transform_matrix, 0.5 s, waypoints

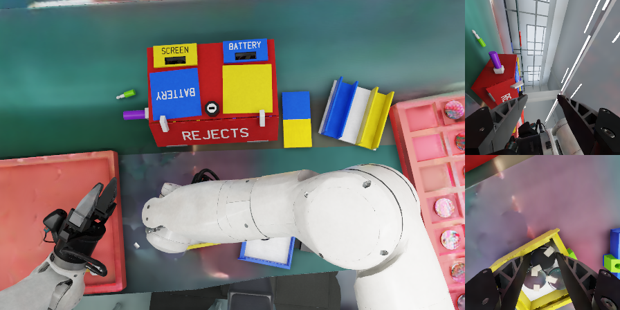R 246 126 22, 0 0 -100, -34 -94 0, 42. L 301 284 172, 84 -48 26, -22 13 97, 54. Camera 301 -1 868, 9 5 -99, 0 -100 -5
right matrix: 0.940 -0.342 0.002 0.246 -0.342 -0.940 -0.001 0.126 0.002 0.000 -1.000 0.022; gripper: 0.042
left matrix: 0.501 -0.222 0.836 0.301 0.865 0.129 -0.485 0.284 0.000 0.967 0.256 0.172; gripper: 0.054

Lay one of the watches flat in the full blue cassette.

right matrix: 0.940 -0.341 0.003 0.246 -0.341 -0.940 -0.001 0.125 0.003 0.000 -1.000 0.023; gripper: 0.048
left matrix: 0.502 -0.223 0.836 0.301 0.865 0.128 -0.485 0.284 0.001 0.966 0.257 0.172; gripper: 0.055
